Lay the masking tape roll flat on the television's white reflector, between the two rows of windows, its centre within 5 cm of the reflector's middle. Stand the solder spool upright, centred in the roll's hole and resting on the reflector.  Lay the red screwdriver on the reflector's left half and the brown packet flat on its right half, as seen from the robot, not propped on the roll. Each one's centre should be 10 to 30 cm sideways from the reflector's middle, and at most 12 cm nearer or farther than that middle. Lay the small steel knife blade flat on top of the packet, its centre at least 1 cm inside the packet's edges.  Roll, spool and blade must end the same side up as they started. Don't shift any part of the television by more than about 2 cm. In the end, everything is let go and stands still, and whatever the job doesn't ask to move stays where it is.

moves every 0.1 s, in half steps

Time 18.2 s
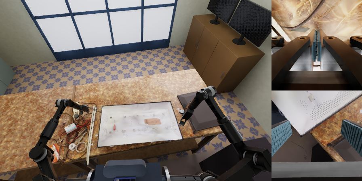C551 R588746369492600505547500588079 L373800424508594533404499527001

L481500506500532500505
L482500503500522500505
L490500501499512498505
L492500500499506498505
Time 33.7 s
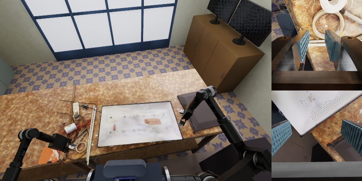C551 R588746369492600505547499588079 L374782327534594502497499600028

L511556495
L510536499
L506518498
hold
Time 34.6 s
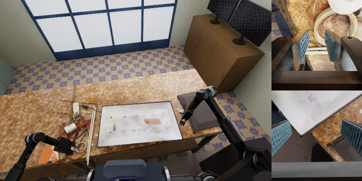C551 R588746369492600505547499588079 L377793326534594502497500600028

L509534495
L508524500
L506518500
L504514499
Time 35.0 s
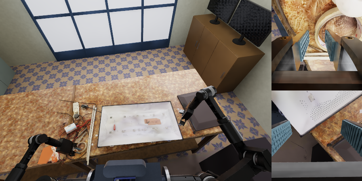C551 R588746369492600505547499588079 L378798326534594502496500600028

L504510499
L502504499498500501495
L502500499498500501495
L500500500500502500495
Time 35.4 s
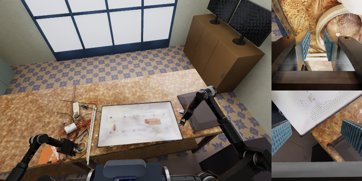C551 R588746369492600505547499588079 L379800325534594500497501600023

L500500500500502500490
L500500500500500500495
L500500500500500500490
L500500500500500500493
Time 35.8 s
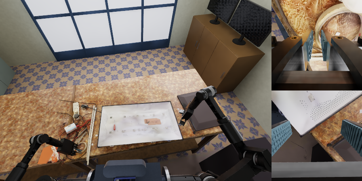C551 R588746369492600505547499588079 L380800325534594500498501600013

L500500500500500500495
L500500500500500500495
L500500500500500500495
L500500500500500500495
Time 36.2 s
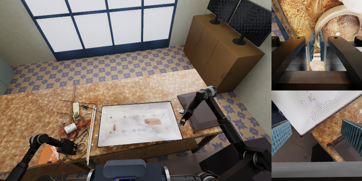C551 R588746369492600505547499588079 L380800325534594500498501600008

L500500500500500500505
hold
hold
hold
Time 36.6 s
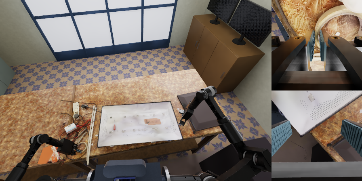C551 R588746369492600505547499588079 L380800325534594500498501600008

L500476500
L500454500
L501420502
L502394501
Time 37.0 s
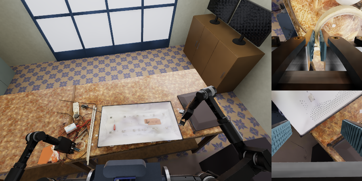C551 R588746369492600505547499588079 L379787325534594500497501600008

L526390511500496500500
L548390524500494500500
L579426537501492502500
L604458549501488502500
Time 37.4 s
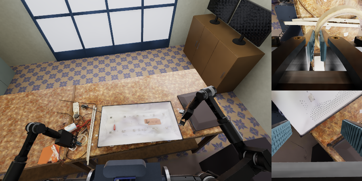C551 R588746369492600505547499588079 L392768332533594502488502599008

L614482550498488501500
L618496549499490502500
L620502549499490502500
L622502548498488501500
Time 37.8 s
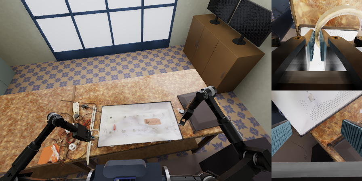C551 R588746369492600505547499588079 L418766342532595504478503597008

L620502549498488501500
L620502549499488502500
L620502549499488502500
L620502547498488501500
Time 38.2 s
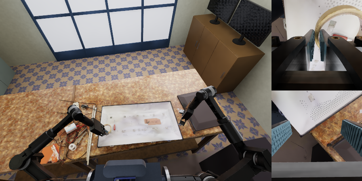C551 R588746369492600505547499588079 L443767354531595506466505594008

L622502546498488501500
L618502549499486502500
L622502548499488502500
L624502548498488501500
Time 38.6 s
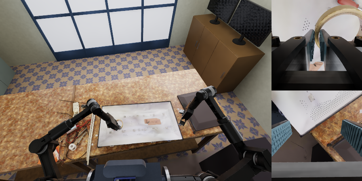C551 R588746369492600505547499588079 L468767365529595509456506589008

L623502546498486501500
L618502549498486501500
L618504549498486501500
L618506549498484501500
